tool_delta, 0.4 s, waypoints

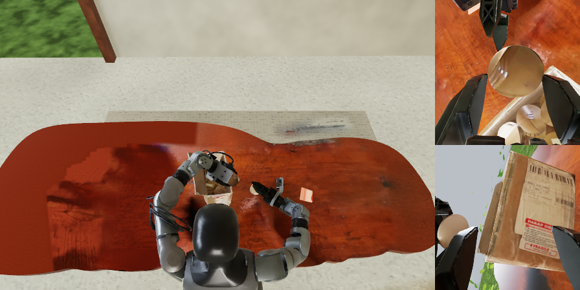R 137 983 467, -79 1 61, 16 97 20, 62. L 41 914 463, 68 72 -12, -54 39 -74, 48. Camera 1117, -1 82 57, 100 2 0

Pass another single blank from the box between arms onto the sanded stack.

R498481497527505515501 L508490517511518495495
